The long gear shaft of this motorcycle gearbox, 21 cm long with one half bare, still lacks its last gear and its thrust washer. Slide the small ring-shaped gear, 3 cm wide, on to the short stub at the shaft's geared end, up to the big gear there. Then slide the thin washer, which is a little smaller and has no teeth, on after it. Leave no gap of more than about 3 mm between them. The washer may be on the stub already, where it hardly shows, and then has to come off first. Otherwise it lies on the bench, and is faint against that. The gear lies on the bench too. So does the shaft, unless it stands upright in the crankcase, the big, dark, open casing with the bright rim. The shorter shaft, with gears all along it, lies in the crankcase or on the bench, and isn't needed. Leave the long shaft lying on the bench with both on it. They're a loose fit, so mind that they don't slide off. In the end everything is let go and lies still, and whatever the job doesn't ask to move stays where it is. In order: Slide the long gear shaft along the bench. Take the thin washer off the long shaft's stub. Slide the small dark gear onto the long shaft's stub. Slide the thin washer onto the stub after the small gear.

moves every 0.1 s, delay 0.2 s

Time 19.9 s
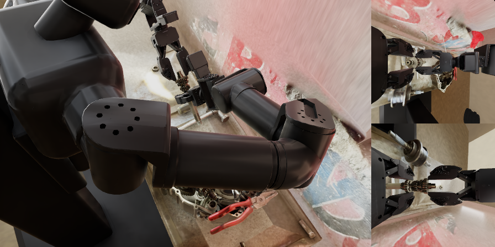C556 R500694416463571559585500553040e549606309 L496680422537572441416500446038e392605465

R498499501
R498499501 L500500500500500500462
L500500500500500500462
R498499501 L500501500500500499471
R497498501 L500501499500500500477
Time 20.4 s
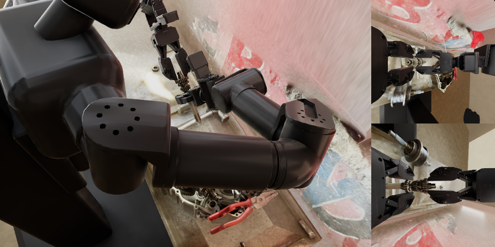C556 R500695416463572559585500553040e549606309 L496680422537572441415500447026e392605465

R498498501 L500501499500500500477
R498498501 L500501499500500500477
R498499501
R498499501
R498498501
R498498501
R498499501
R498499501
R498498501
R498498501
R498499501 L497497502
R498499501 L495493506
L493490509
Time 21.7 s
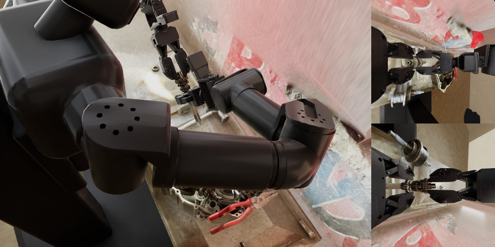C556 R500695416463571559585500553040e549607309 L496680422537572441415501447024e392604465

R502502499 L494490510
R503504498 L493488512
R503503498 L492485514
R503502498 L490487521502498502490
R502502499 L489490525504497503490
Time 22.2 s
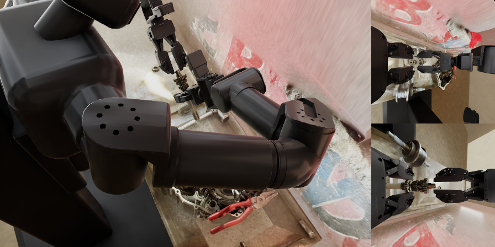C556 R499694417462571560584500554040e549607309 L492675426537572441415500447024e388600465

R502502499 L490502529508495506490
L491514531511494509490
L494512520508496507490
L495511518508496506490
L493516525510494509490
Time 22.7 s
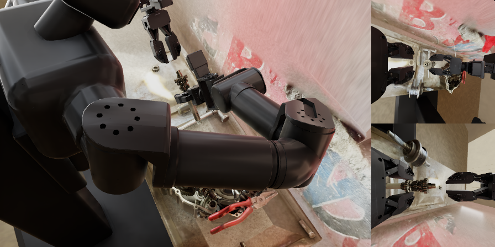C556 R499694417462571560585500553040e549607309 L487676439533582452419498441024e386596464

L496512520508496507490
L496512519508496506490
L493517526510494508490
L494513518507496507490
L494513518508496507490
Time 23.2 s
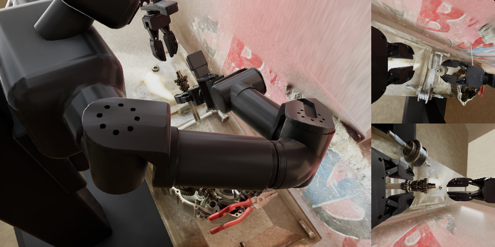C556 R499694417462571560585500553040e549607309 L483684451524592469426497433024e389599465

L492517526511494509490
L494514518507496507490
L495515518507496507490
L492519526510494509490
L495515516507496506490e512516499
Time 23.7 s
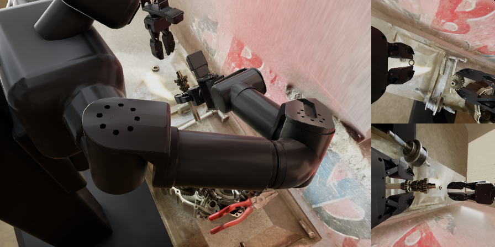C556 R499694417462571560585500553040e549607309 L480691462513598486432498427024e395604466

L495519513505497505490e510516498
L494528515506496506490
L494522510504497505490
L496524503501499503490
L498528505501499501490
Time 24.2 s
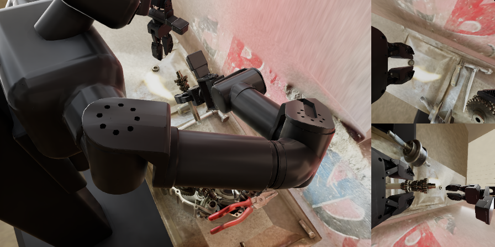C556 R499694417462571560585500553040e549607309 L477701471502600499438500422024e402612466

L497530502501499501490
L497524500
L498520498
L498516499
L498514499
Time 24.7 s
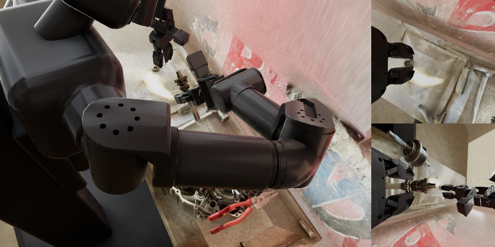C556 R499694417462571560585500553040e549607309 L477713473501600501439501421024e405617465

L498511499
L499509499
L499508499
L499507499
L498507499
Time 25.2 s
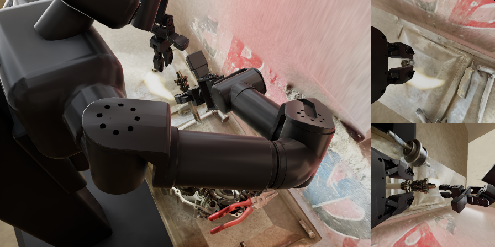C556 R499694417462571560585500553040e549607309 L477718473501600501439501421024e406619464

L499507500
L499506500
L499504499
L499502499
L499502499
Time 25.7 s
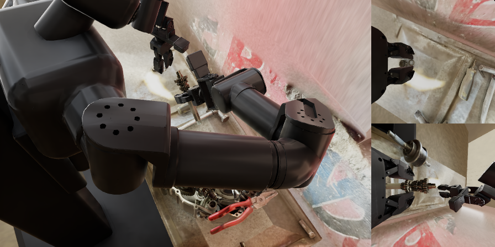C556 R499694417462571560585500553040e549607309 L477721473501600501439501421024e406620463

L499502500
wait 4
L500502500
L500504500
L500506499
L499504499
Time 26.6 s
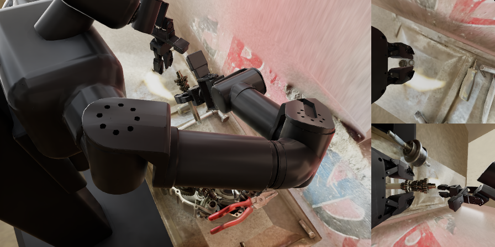C556 R499694417462571560585500553040e549607309 L476722473501600501439501421024e406621463

L499504500
L500505501
L500505500
L500504499
L500503500
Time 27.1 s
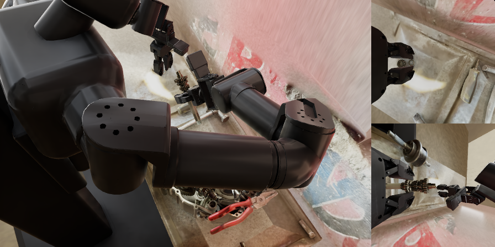C556 R499694417462571560585500553040e549607309 L476724473500600501439501421024e407622463

L500503500
L500503500
L500503500
L500503500
L500504500
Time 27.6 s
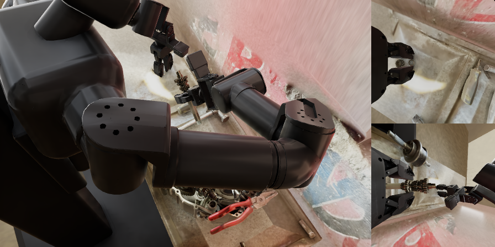C556 R499694417462571560585500553040e549607309 L476726472500600501439501421024e407623463

L500504500
L500500500
hold
L499501502
L499501502
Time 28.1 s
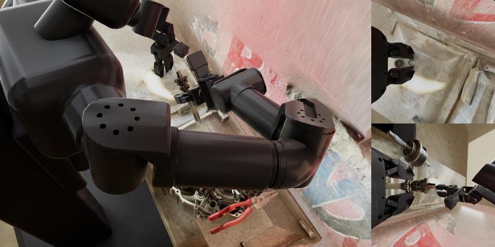C556 R499694417462571560585500553040e549607309 L477726472501600500439501421024e407623462

L500501501500500500514
L500500500500500500514
L500500500500500500512
L500500500500500500506
hold
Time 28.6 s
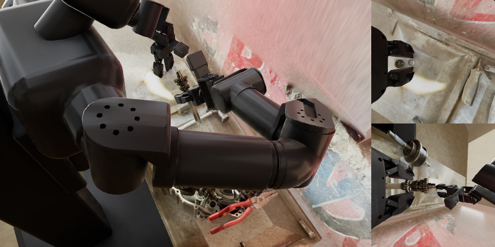C556 R499694417462571560585500553040e549607309 L476726472501600500439501421035e407623462

hold
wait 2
L500488500
L499476501
L493477508501500499505
L489485512501500499505
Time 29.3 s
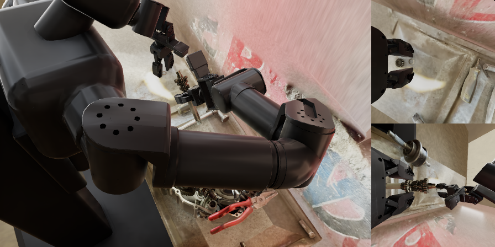C556 R499694417462571560585500553040e549607309 L476722472500600500439500421037e406621463

L489492510
L491495507500499500508
L491496506500499500507
L491497507500500500505
L493497506
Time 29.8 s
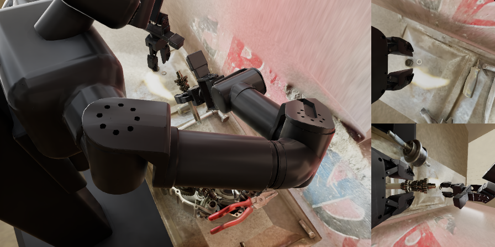C556 R499694417462571560585500553040e549607309 L471718476501600501439501421046e401617464

L494498505
L495498504
L496498504
L496498505
L496498504
